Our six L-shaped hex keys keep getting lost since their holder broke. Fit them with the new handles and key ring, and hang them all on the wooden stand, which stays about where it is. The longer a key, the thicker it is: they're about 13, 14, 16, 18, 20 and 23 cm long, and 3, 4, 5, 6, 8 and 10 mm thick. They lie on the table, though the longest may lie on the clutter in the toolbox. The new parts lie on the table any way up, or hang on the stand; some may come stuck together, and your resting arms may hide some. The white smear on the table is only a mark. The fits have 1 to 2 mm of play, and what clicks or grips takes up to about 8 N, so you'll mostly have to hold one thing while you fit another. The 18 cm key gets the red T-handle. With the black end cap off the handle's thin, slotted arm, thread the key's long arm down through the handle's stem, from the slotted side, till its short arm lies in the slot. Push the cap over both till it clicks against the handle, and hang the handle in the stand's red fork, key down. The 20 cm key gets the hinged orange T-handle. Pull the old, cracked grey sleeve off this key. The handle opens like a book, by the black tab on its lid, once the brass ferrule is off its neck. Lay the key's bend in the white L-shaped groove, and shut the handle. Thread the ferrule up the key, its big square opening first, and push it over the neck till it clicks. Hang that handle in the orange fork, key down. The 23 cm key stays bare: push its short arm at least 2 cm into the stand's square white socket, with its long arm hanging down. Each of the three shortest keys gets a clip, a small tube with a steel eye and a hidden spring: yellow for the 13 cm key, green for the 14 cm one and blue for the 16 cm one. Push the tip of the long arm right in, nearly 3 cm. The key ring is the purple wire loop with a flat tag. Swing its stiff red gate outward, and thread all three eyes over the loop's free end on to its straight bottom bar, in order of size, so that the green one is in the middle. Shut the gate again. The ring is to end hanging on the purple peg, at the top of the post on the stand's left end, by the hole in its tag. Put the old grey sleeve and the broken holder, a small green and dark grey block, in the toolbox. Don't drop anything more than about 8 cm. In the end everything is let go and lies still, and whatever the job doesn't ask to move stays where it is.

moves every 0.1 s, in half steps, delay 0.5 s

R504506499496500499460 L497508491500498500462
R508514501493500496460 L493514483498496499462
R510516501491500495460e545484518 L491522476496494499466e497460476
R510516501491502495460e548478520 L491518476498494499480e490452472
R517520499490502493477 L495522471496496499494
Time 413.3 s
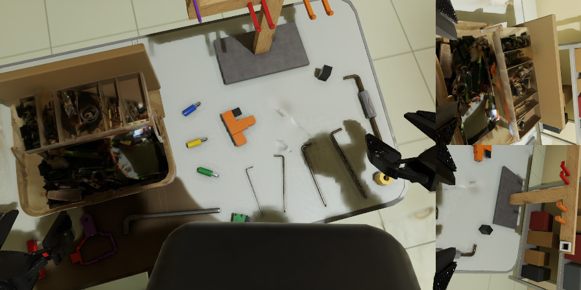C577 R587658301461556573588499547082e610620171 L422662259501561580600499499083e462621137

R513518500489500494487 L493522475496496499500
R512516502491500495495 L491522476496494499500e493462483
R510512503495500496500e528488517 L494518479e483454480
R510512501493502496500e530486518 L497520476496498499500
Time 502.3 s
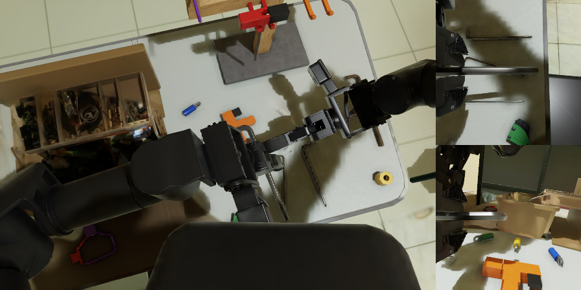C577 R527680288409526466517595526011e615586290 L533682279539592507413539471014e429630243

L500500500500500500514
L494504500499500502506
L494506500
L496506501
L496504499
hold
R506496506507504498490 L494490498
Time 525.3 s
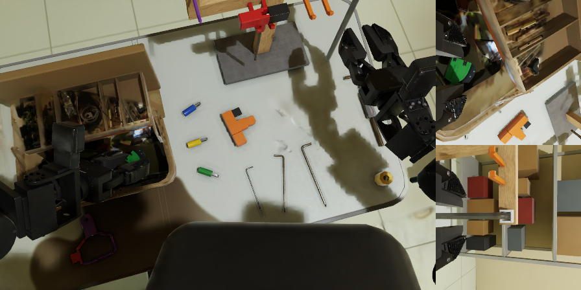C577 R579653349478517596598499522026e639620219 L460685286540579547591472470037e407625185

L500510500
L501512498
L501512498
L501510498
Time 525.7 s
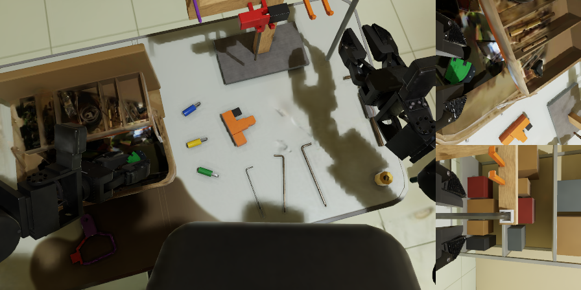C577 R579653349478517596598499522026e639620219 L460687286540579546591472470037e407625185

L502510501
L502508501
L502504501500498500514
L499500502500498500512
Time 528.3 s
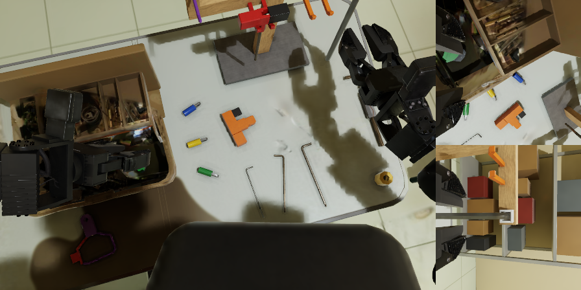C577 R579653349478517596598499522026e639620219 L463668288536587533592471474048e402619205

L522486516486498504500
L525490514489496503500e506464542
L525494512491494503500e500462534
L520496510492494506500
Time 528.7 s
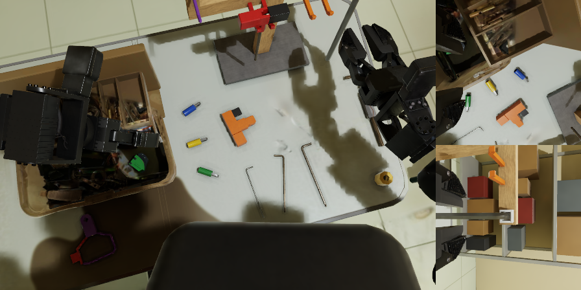C577 R579653349478517596598499522026e639620219 L467663292531593518594472479048e402611225

L525498508492494504500
L529496509492492504500
L529496509491492503500e509468532
L523498507493496502500e504460528
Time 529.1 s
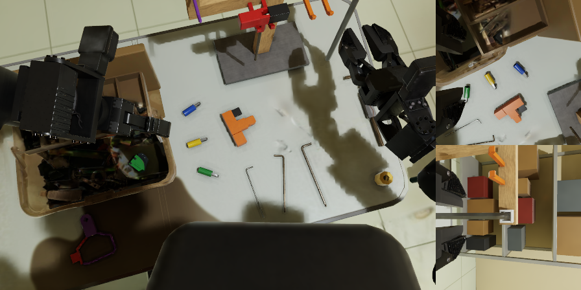C577 R579653349478517596598499522026e639620219 L473660295529595510595472484048e404608234

L515502507496494505500
L521508500496492505500
L528512496497492503500
L529512495497492503500e504482514
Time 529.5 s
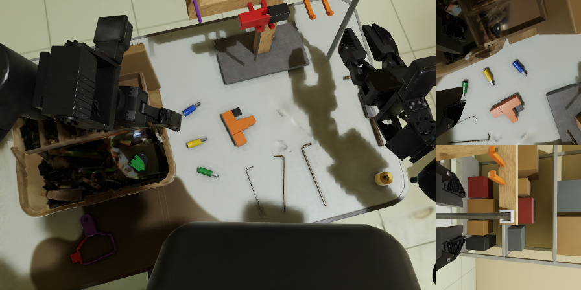C577 R579653349478517596598499522026e639620219 L478659297526596506596474490048e406605239

L527514496498492506500e503476516
L523510499500492506500
L526512498498492506500
L518510497497494503500
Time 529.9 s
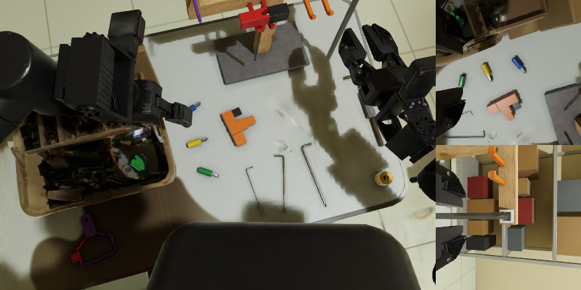C577 R579653349478517596598499522026e639620219 L482660298524597505597476496048e408601244

L518512495499494504500e505486512
L520516496501492504500e505484512
L522516497501492504500
L522518497501492504500
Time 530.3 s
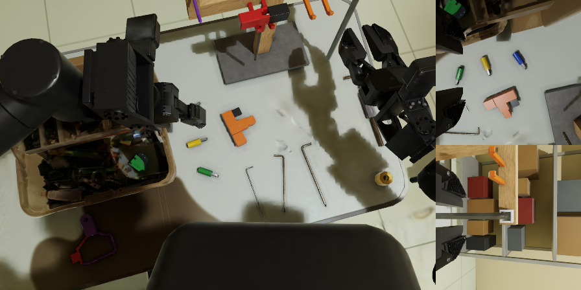C577 R579653349478517596598499522026e639620219 L488662298521598505598479502048e409599246

L523518495500492506500
L523518493500492506500e514494517
L525518493501492504500e513490519
L516514497501494504500
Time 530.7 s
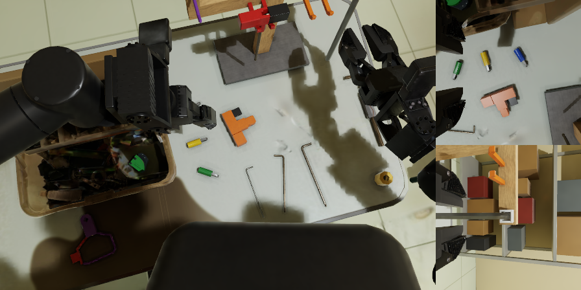C577 R579653349478517596598499522026e639620219 L493665298518598506598481508048e411598249

L515516499501494504500
L517518499501492504500
L520522496501492504500e517494518
L520524496503492505500e519488521
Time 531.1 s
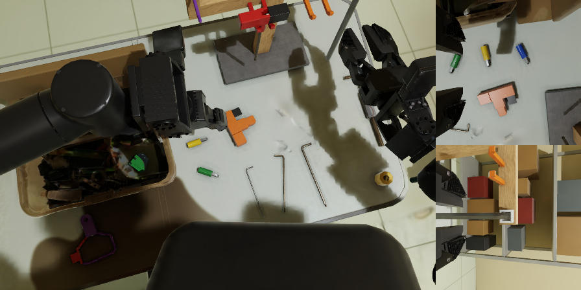C577 R579653349478517596598499522026e639620219 L497668297515599508598484514048e414599251

L517522499504494508500
L520522498503494505500
L520522496501492504500
L514518494501494504500e519488519
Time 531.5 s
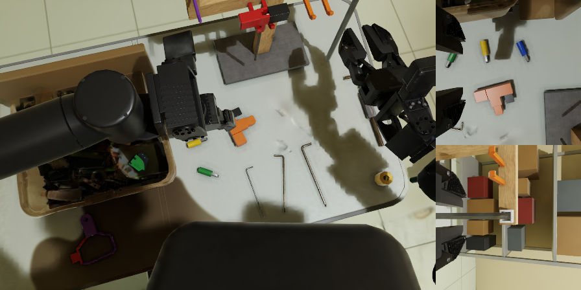C577 R579653349478517596598499522026e639620219 L501671298512599510597487519048e417599254

L514518496501494504500e521482521
L512518502504494508500
L516524501505492506500
L517526499503492505500
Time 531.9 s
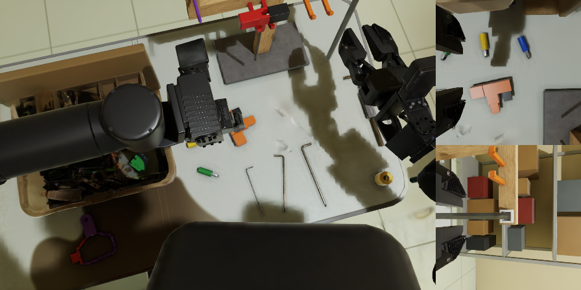C577 R579653349478517596598499522026e639620219 L505675298508599513597489524048e421599258

L515526499502492507500e531496520
L517526499503492505500e534490524
L515522500505494506500
L508518501503494505500
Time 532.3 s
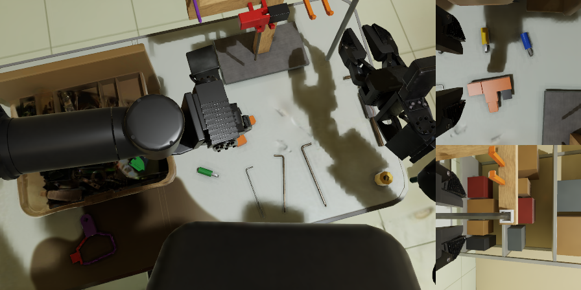C577 R579653349478517596598499522026e639620219 L509678298504599515596492528048e426598261

L509518499503494505500
L508518501503494505500e527496513
L509518499501496504500e527492515
L506514502501496504500
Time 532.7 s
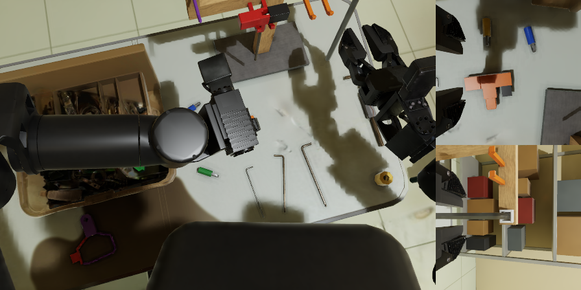C577 R579653349478517596598499522026e639620219 L513683298500598518594494533048e432599265

L506514502501494504500
L506514500501496503500
L504512499501496503500
L503512499e518494508
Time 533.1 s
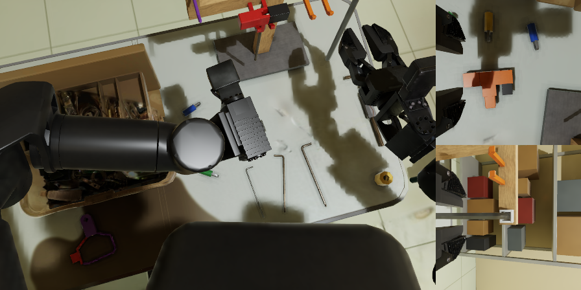C577 R579653349478517596598499522026e639620219 L516686298497598519593496537048e437600267

L504510499501498503500e518492508
L501508503503498505500
L501508503503496503500
L502510501
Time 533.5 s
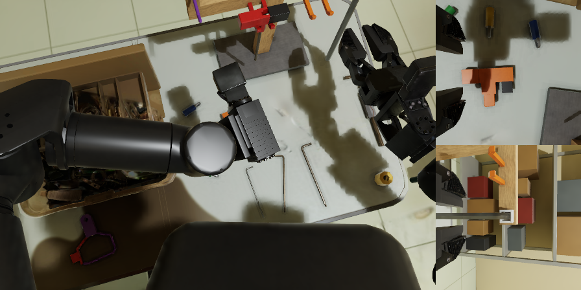C577 R579653349478517596598499522026e639620219 L518689299495598520592497539048e441600268

L501512498501496503500
L502510501
L504510499499498504500
L502510501501496504500
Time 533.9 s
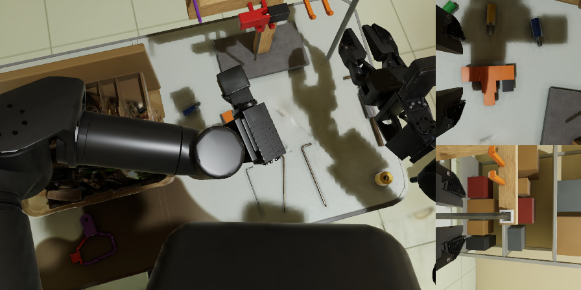C577 R579653349478517596598499522026e639620219 L519690299493597522591498541048e444600270

L503510499
L503510499
L500506500
hold
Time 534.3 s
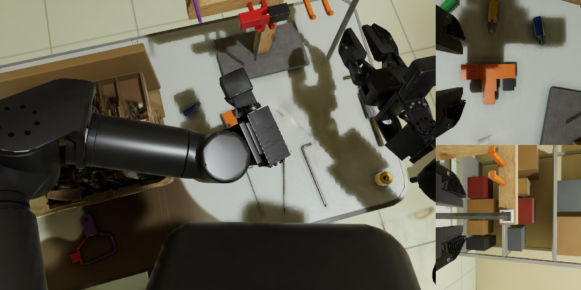C577 R579653349478517596598499522026e639620219 L520692299491597523591498542048e446601270

hold
hold
hold
hold
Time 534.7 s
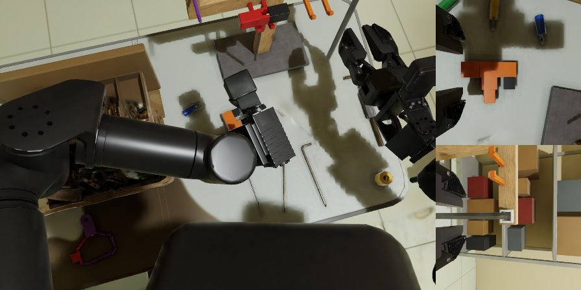C577 R579653349478517596598499522026e639620219 L521693299490597523590499543048e449602270

hold
L497506501
L497514501
L497516501
L500516500
L499514502
L500510500
L500508500
L500508500
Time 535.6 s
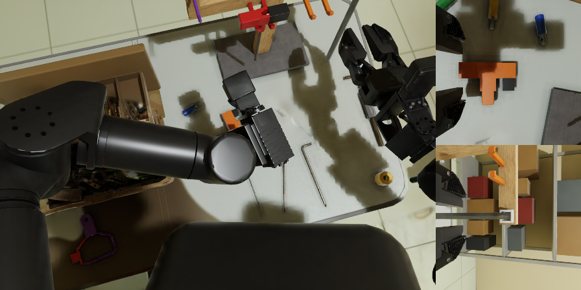C577 R579653349478517596598499522026e639620219 L520695299490597523590499544048e449603270

L499510502
L499510502
L500510500
L500510500
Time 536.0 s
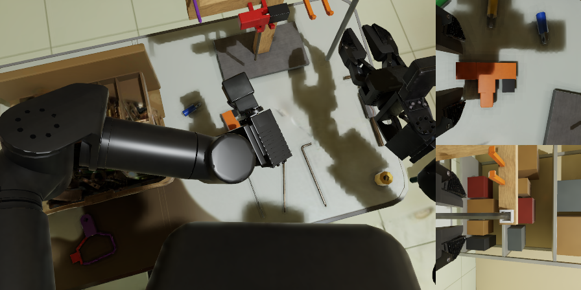C577 R579653349478517596598499522026e639620219 L520697300489597523590499544048e449604270

L499510502
L499508502
L500508500
L500510500e502518494
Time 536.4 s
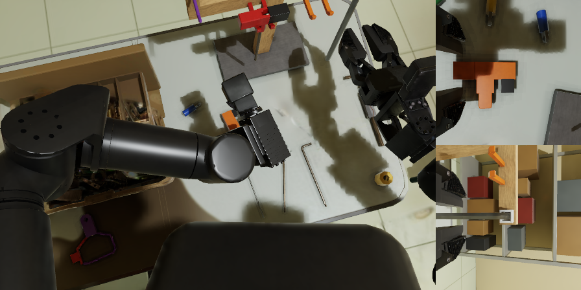C577 R579653349478517596598499522026e639620219 L520699300489597523590499544048e449605269

L500510500e501518492
L498506499
L499500502499498502460
L499498502499498502460
